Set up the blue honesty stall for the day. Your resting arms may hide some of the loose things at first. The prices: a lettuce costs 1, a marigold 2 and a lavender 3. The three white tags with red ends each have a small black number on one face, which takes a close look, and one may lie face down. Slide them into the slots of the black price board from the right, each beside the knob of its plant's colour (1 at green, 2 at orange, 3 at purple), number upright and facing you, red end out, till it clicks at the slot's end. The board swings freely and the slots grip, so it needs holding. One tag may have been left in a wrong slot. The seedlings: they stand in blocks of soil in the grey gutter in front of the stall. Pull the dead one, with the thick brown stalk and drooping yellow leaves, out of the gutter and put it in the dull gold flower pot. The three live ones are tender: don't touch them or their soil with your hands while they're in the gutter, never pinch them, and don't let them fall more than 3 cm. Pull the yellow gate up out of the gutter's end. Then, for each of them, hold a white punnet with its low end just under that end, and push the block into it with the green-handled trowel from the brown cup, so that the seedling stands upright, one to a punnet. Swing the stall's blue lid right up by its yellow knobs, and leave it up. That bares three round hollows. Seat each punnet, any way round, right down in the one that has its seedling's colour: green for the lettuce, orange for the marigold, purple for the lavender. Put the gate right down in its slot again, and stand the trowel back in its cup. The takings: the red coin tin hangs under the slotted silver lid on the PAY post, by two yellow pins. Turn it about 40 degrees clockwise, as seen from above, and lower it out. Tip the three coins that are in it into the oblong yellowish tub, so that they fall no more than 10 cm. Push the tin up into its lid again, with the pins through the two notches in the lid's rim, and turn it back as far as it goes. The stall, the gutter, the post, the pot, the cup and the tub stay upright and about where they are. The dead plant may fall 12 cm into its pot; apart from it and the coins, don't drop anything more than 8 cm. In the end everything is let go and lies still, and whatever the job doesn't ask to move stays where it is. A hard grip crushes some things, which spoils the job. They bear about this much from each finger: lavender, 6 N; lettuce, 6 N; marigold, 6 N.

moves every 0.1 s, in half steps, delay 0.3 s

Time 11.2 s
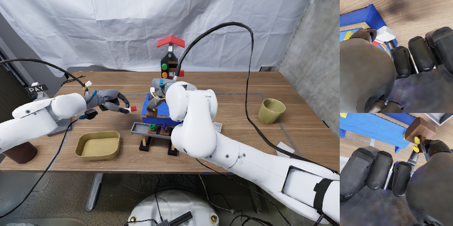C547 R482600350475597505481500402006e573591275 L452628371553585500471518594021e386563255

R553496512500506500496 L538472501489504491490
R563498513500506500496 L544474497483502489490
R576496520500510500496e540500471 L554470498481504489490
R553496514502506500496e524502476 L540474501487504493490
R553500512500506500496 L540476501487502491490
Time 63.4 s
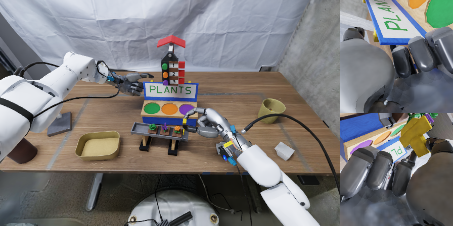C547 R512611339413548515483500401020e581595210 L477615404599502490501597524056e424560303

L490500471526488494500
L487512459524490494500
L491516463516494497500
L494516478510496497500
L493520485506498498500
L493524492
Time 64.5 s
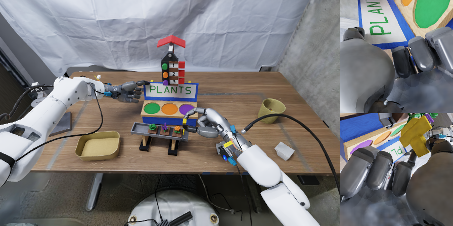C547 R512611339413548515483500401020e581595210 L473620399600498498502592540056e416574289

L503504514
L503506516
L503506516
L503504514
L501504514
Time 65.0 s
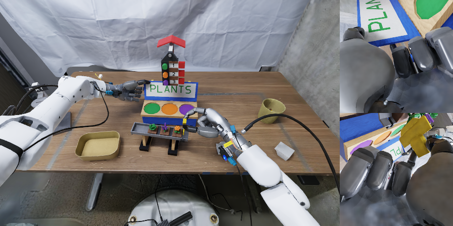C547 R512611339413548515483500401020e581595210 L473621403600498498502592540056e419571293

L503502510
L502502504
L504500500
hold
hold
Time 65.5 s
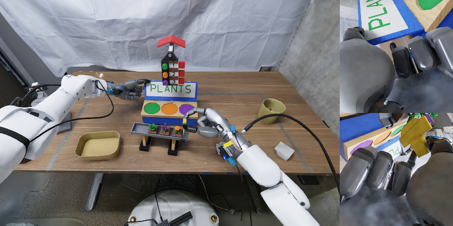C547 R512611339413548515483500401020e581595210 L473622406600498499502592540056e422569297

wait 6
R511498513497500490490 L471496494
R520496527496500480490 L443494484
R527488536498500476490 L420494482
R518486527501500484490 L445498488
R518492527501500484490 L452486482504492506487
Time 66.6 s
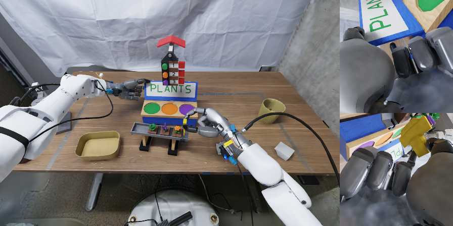C547 R514612341417553513483499401020e582595212 L469621404600499497502591540056e419569295

R522502530498500478490 L450474470509488507487
R529498538498502474490 L434472457509488509494
R518494527501500484490 L459486469504494506500
R516498525501500484490 L461480469507492508500
R522510530498500478490 L457470463509486509500
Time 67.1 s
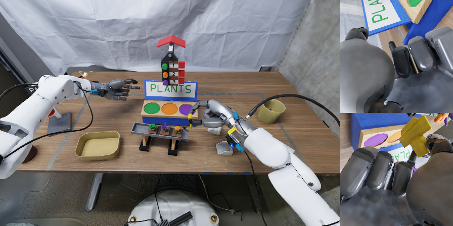C547 R519612347428568512483500401020e587595218 L456617399600503504495590544044e409572284

R525508536498500474490 L442464454511484513500
R514502525499500484490 L461480465507490508500
R514504525499500484490 L461484465507490508500
R520514531496500478490 L451484458509484511500
R525514538498500476490 L438480451513482515500
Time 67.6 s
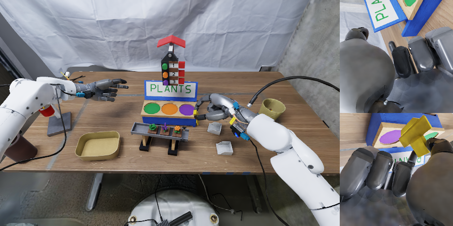C547 R525613354440579511483501401020e591594225 L446610391599510513485585550044e399574268

R516506527499500484490 L459490463507490510500
R516510525499500484490 L459492463507490508500
R520516531498500478490 L449488458511484511500
R525518536498500474490 L438488449513482515500
R514508525499500484490 L459496461507488510500
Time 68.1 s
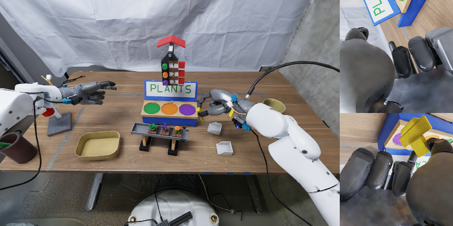C547 R529617359454588509484501401020e594593234 L437606383595517525472579554044e394575252

R516510527499500484490 L457496463507488510500
R522520530496500478490 L447494458511484511500
R527522538496502474490 L438494449513482513500
R514510527499500484490 L459500463507488508500
R514510525499500484490 L459500463507488510500
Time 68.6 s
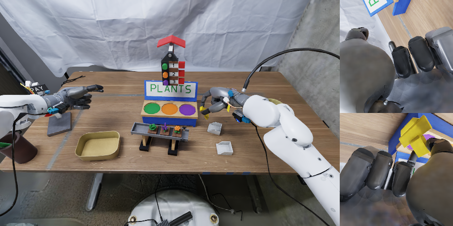C547 R535622366471595506484502401020e596592242 L425603374589523539457570557044e392575236

R522520530498500478490 L449496458511484513500
R525524536496500474490 L438498447513482513500
R514512525497500484490 L461502463507488508500
R514512527499500484490 L459504463507488508500
R523522532498502478490 L451498458511486511500
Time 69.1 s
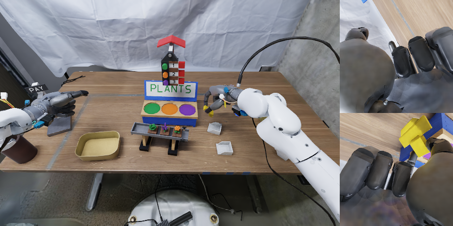C547 R540627373489599504484502401020e597590252 L413602364581527552443559557044e395575220

R527530536496502474490 L438502449511480513500
R514516525499500484490 L459504465507488510500
R512518525499500486490 L461502465507488510500
R518530531498500480490 L449500458511484511500
R523540536496500474490 L438504447511482513500
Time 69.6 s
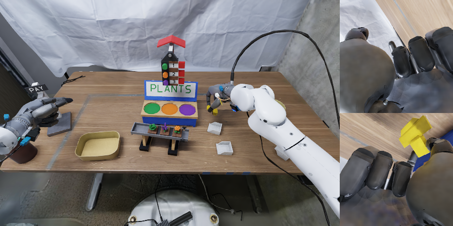C547 R545632379506600502484503401020e595588260 L403603355572529563432550554044e400574206

R512524525497500484490 L459506465507488508500
R510526523499500486490 L457506465507488508500
R516538527499500482490 L447504458511484511500
R518552527496500478490 L434512447511480513500
R510530519497500486490 L455512463505486508500
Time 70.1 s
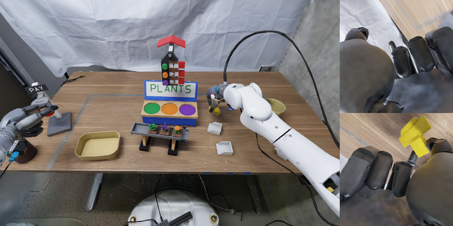C547 R550639385522598500484504401020e593587268 L393602347562529573423538551044e406573197

R501522512e495494514 L457510465507488508500
R499526508 L447506458511484513500
R502536504 L434514447511480513500
R502524502 L457514463507488508500
R500508502 L459514465507488508500
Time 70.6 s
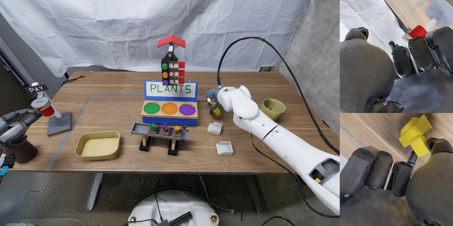C547 R552648389531595498485503401020e589586272 L381602337549527583413525543044e412574191

L449514460509484511500
L438520451511480511500
L459516467507488508500
L459520467507488508500
L451520462511486511500
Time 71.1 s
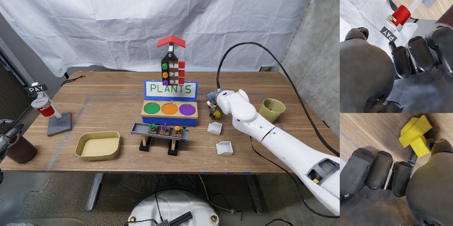C547 R553651389531595498484503401020e589586272 L369605327535524590407513533044e418576189

L438530451513482511500
L457522467507486508500
L457526469507486508500
L453528464511486509500
L442540456511484509500
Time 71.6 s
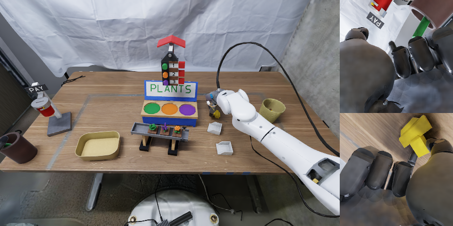C547 R553651389531595498484503401020e589586272 L359610319524519595403503524044e421580192

L456528469507488508500
L460524481506488506500
L465522485507488508500
L465524485506490506500
L471516488504492504500
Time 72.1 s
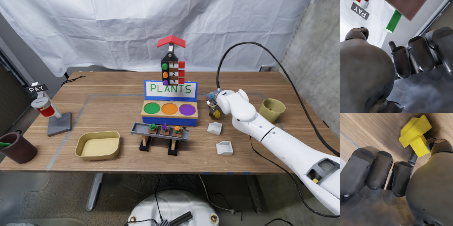C547 R553651389531595498484503401020e589586272 L350616312514513598401494514044e422586199

L482508501502494504500
L491504513
L493500517
L495500514
L497504514
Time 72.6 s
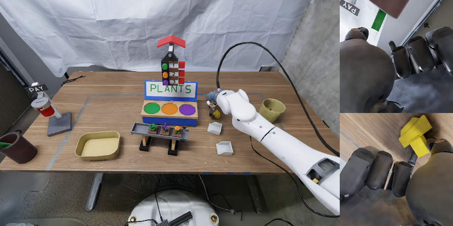C547 R553651389531595498484503401020e589586272 L346619311508510599401490509044e421589206

L497506514
L497504512
L496502504
L496502500
L496502498
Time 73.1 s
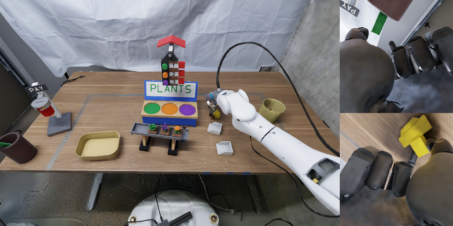C547 R553651389531595498484503401020e589586272 L346620315508509599401490509044e421590209

L496502498
L496502498
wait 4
R500500500500500498518 L501502514498500500500
R500500500500500498518 L502504530496500498500
R500500498500500500512 L505500538
L507498536
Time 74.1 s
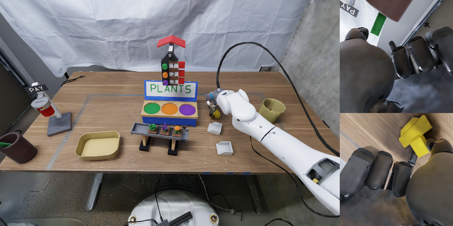C547 R552651389531595498484503401021e589586272 L345621315507511599401490508044e421591210

R502472498 L504500532
R502444496500500502500 L504504528
R503440486505502518537 L503502516498500500460
R504454474508504531537 L502500506498500500460
R511482459507508534520 L502498502500502500485
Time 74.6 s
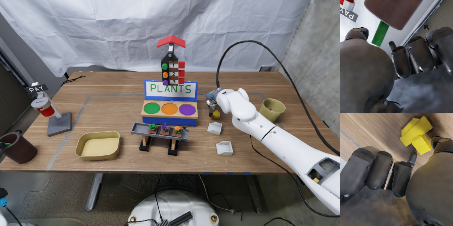C547 R552647388531595498485502401033e590586270 L346621323507511599401491509044e420591212

R513494457507508534500 L502500500500502500489
R509500459507506534500 L500470502496500500489
R511502459506506530500 L500440504490500499489
R508504469504504520500 L504438500492500501490
R508502469504504522500 L504434498492502501490
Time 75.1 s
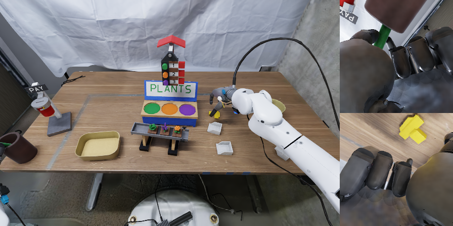C547 R552639382501600504479505402069e597587258 L346620324507514599401491509013e420591211

R506498467506504528500 L502432498490500499490
R508502471504504520500 L500436498492500501490
R508504469502504520500 L502436500492502501490
R502496470506504528500 L500432500488502499490
R506500473504504522500 L500434502492502503490
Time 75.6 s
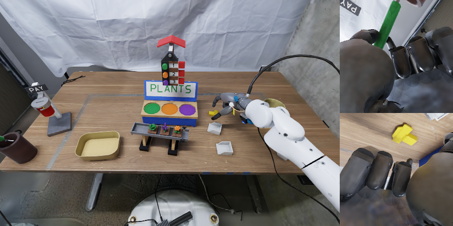C547 R554639375481598509474504403069e600589246 L346605325508522597401493509013e421585199

R508508469502504522500 L502432502492500503490
R504502472504504524500 L500440502490500499490
R508506471504504522500 L502434504492502501490
R506510467504504526500 L500460502
R507512465506506530500 L500484500
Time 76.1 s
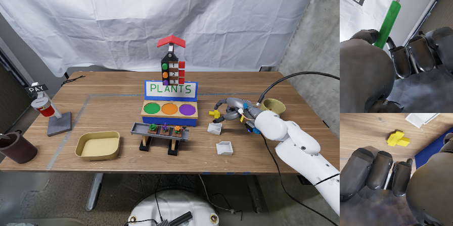C547 R554637369461591514471502404069e599590236 L346592325508530595401496510013e419579192

R508514471504506520500
R505522484499502508500
R500520494500500504500
R502520496
R498516496500500504500
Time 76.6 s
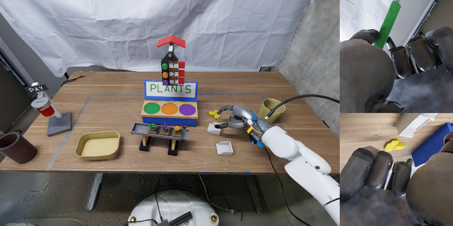C547 R554639363446582519468500405069e598591228 L346587326508532594401495510013e417576190

R498514496
R498516498
R498514498500500502500
R498508498
R498504500
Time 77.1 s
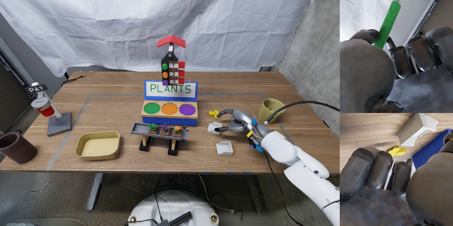C547 R555643362444581519467500406069e597591228 L346587326508532594401495511013e417576190

hold
hold
R496498500
hold
hold
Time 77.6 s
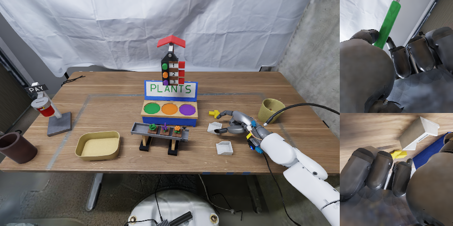C547 R555645362444580519467499406069e596592229 L346587326508532594401495511013e417576189

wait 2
R500508502502502502500 L530500502500510502490
R500518502 L561498505498520502490
R502530500498504500500 L577500506496526502490
R502520502 L548504504498516502490
R500516502 L548504504498516502490
R502518502 L563504505498520502490
R502522498 L577502506496526502490
R502516498 L550502504498516502490
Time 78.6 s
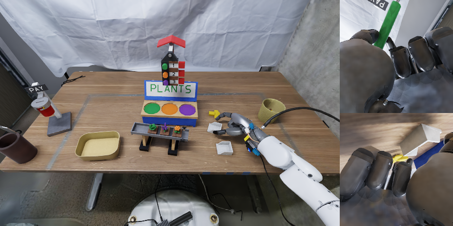C547 R555648363443580521465500406069e595593229 L359586327522533592404494526013e417573186

R502508500500500500461 L550502504498516502490
R500502500500500500461 L565502505498522502490
R502502500500500500484 L579500508498526502490
R502502500500500498486 L548502504498516502490
R502502500500500498486 L550502504498516502490
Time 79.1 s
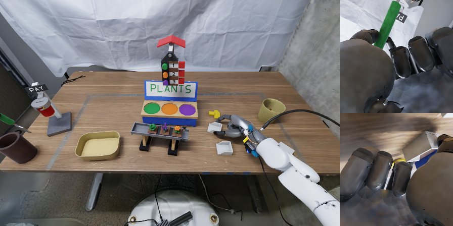C547 R555651363443580521465500406049e594593230 L374586328538536585410492543013e416570184

R502502500500500500486 L565502505498522502490
L579502508498526502490
L548502504498516500490
R500478498 L550502504498516502490
R498452496 L565500505498520502490
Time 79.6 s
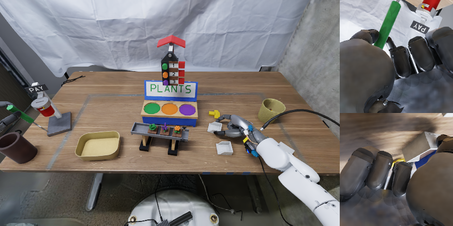C547 R555651363443580521465500406049e595593230 L389585329552538577419491558013e413567184

R496434496 L579500508498526502490
R498456496 L550500504498516502490
R493476487500498500490 L548500504498516502490
R486484475498496500490 L563502505498522502490
R482478471500494500490 L579500508498526502490
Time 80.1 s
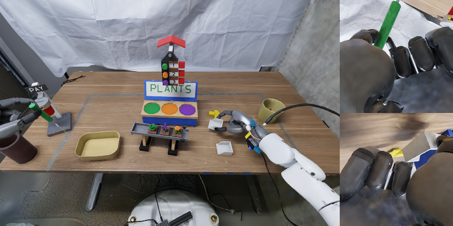C547 R554642363443580521465500406049e596592227 L402585331562540567429491570013e410566185

R488486481 L549500506498516500490
R480490469500494500490 L551498506498516500490
R466488452500490500490 L565498507498522502490
R455484439500488500490 L581496508500526502490
R471490460500492500490 L550496504500516500490
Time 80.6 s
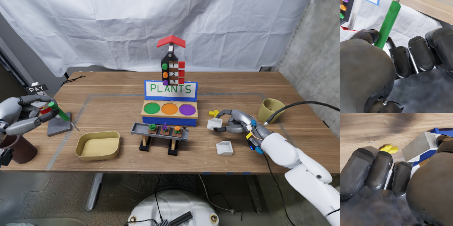C547 R550638357443580519469500405049e597591223 L415586332571543556442492581013e406565188

R473492460500494500490 L550498504500516500490
R466488450500492500490 L563500507498522502490
R455484437498488500490e513480465 L577498508498526502490
R473492460498492500490e512484479 L549498506500516500490
R475494468500494500490 L549498506500516500490
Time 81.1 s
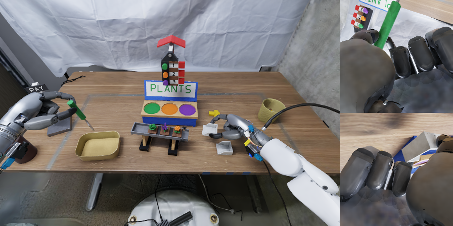C547 R541635346442580514476500403049e598588216 L431585333579545541457492590013e401565193

R473492466500494500490 L563500507498522502490
R465490459500492502490 L577498508498526502490
R478496474 L549498506498516502490
R481498487 L547500506498516502490
R482498497 L563500507498520502490
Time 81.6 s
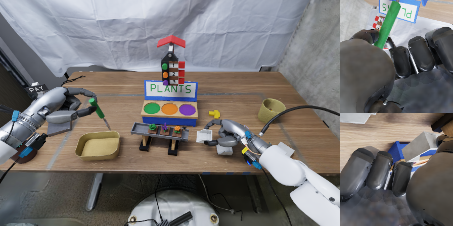C547 R535633337441580511482500402049e599586211 L446584334585546526475493596013e396566202

R476496498 L577498508498526502490
R484494501 L549500506498516500490
R490494503 L547500508500516500490
R498496502 L561504509498520502490
L575500508498526502490
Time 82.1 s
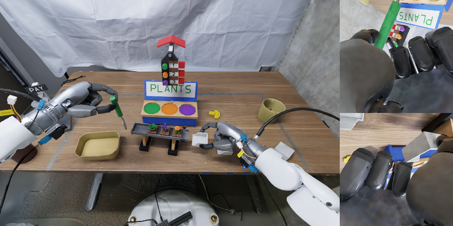C547 R530633335441580509483499401049e598586209 L460584336587548511491494599013e391567212

L549498506498516502490
L549500508498516502490
L563500507498520502490
L577498508498526502490
L549498508500516502490
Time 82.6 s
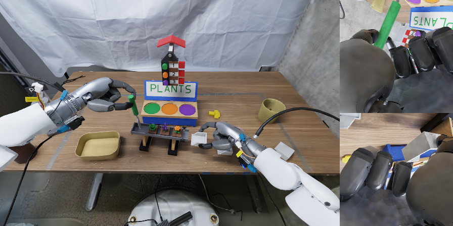C547 R530633335441580510483499401049e598586210 L473584337587550497506496600013e388568225

L547498510500516502490
L557500510498518502490
L561498509498520502490
L551496508500516500490
L529498508500508500490
